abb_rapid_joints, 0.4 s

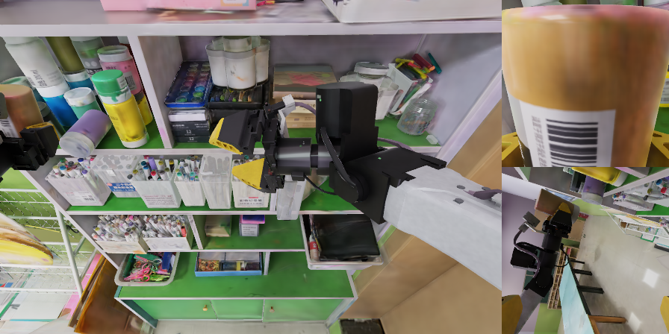R joints 22 90 73 -3 -52 56, 358 46 371, 25 95 -20, 26 -26 -93, 94. L joints 33 86 60 24 25 11, 436 438 379, 99 14 -4, 13 -97 -18, 62. Camera 72 8 617, 73 0 -69, 0 -100 -1
T_ROB_R: MoveAbsJ [22.1,90.0,73.2,-2.6,-51.7,56.1], vmax, fine, tool0;
T_ROB_R: g_MoveTo 94.0;
T_ROB_L: MoveAbsJ [32.9,85.9,60.3,23.6,25.1,11.2], vmax, fine, tool0;
T_ROB_L: g_MoveTo 62.3;

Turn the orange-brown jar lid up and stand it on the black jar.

T_ROB_R: MoveAbsJ [24.8,100.7,78.3,8.5,-61.3,71.5], vmax, fine, tool0;
T_ROB_L: MoveAbsJ [28.9,74.3,49.5,25.4,30.9,24.9], vmax, fine, tool0;
T_ROB_L: g_MoveTo 50.1;
